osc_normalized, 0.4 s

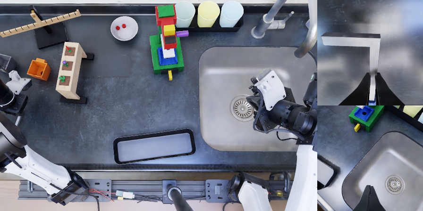R 237 -235 237, 47 37 -80, 61 -79 0, 0. L 246 465 31, -22 4 -97, -19 -98 1, 8. Camera 60 0 885, 24 0 -97, 1 -100 0

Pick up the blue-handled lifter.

[0.000, 0.000, 0.000, 0.000, 0.000, 0.000, 1.00, -0.002, 0.002, 0.000, -0.004, 0.005, 0.000, 1.00]
